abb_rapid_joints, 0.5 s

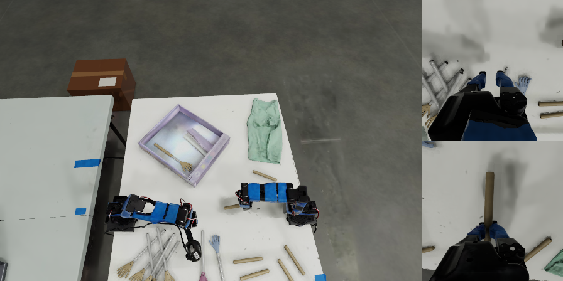R joints 8 10 -1 91 -73, 23 -124 73, -2 -17 -99, 99 15 -5, 12. L joints 12 26 -30 93 21, -54 76 89, 0 -3 -100, 10 -99 3, 22. Camera -162 14 911, 47 -1 -88, 0 -100 1
T_ROB_R: MoveAbsJ [8.0,10.0,-0.6,91.1,-72.9], vmax, fine, tool0;
T_ROB_R: g_MoveTo 12.2;
T_ROB_L: MoveAbsJ [11.7,25.8,-29.5,93.1,21.1], vmax, fine, tool0;
T_ROB_L: g_MoveTo 22.1;

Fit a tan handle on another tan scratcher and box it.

T_ROB_R: MoveAbsJ [7.4,10.9,-1.5,91.2,-73.2], vmax, fine, tool0;
T_ROB_R: g_MoveTo 0.0;
T_ROB_L: MoveAbsJ [43.3,16.0,-14.3,87.7,29.1], vmax, fine, tool0;
T_ROB_L: g_MoveTo 22.9;
